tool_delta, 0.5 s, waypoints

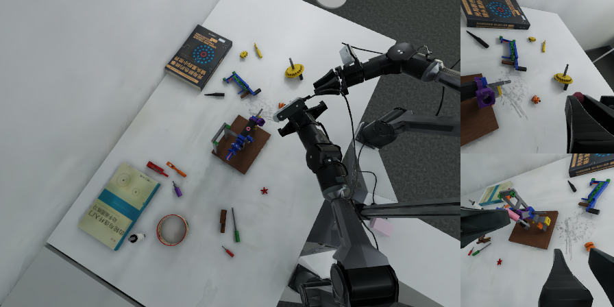R 281 676 399, -84 53 -11, 18 47 86, 33. L 189 644 320, -14 52 84, 78 -47 41, 10. Camera 876, 0 97 26, 100 0 0

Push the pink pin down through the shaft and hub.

R500500500500500500499 L533402480569507502490
